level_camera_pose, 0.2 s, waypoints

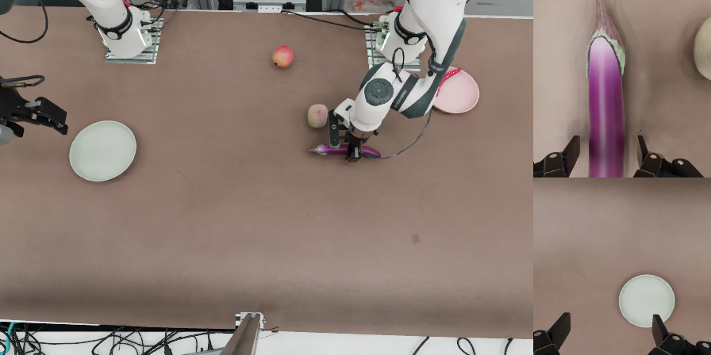R -457 591 297, 3 100 0, -100 3 -3, 89. L 280 1013 443, 1 100 0, 2 0 100, 64. Camera 1034, 0 95 32, 100 0 0
R386648324503600500400503497089 L570753361501600500502500600064

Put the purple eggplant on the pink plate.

L570753361500600500502500600060
